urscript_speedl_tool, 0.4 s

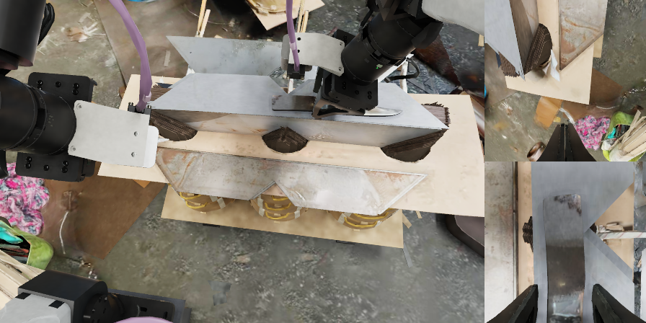R 85 447 290, -41 91 4, 14 2 99, 38. L -200 355 190, 5 94 33, -14 34 -93, 0. Camera 542, -7 92 39, 100 8 0

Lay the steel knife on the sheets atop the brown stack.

speedl(in_tool([0.009, -0.002, -0.070, 0.00, 0.00, 0.00]), a=5) # right
rq_move(148) # right
speedl(in_tool([0.000, 0.000, 0.000, 0.00, 0.00, 0.00]), a=5) # left
rq_move(255) # left
